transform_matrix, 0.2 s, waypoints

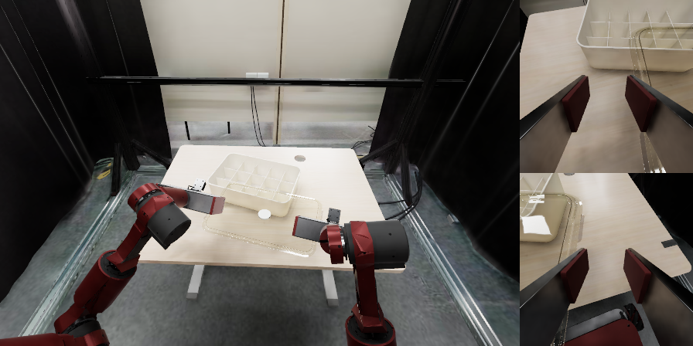R 502 -183 110, 65 -25 -72, -32 -95 3, 38. L 611 158 114, 68 -19 -70, -28 -96 -2, 38. Camera 92 2 636, 78 0 -63, 0 -100 0
right matrix: 0.685 -0.323 0.653 0.502 -0.210 -0.946 -0.248 -0.183 0.698 0.032 -0.715 0.110; gripper: 0.038
left matrix: 0.671 -0.284 0.685 0.611 -0.216 -0.958 -0.186 0.158 0.709 -0.023 -0.704 0.114; gripper: 0.038

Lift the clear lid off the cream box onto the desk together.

right matrix: 0.675 -0.358 0.645 0.475 -0.239 -0.933 -0.268 -0.183 0.698 0.027 -0.716 0.093; gripper: 0.042
left matrix: 0.665 -0.350 0.660 0.580 -0.239 -0.937 -0.255 0.149 0.708 0.011 -0.706 0.093; gripper: 0.041
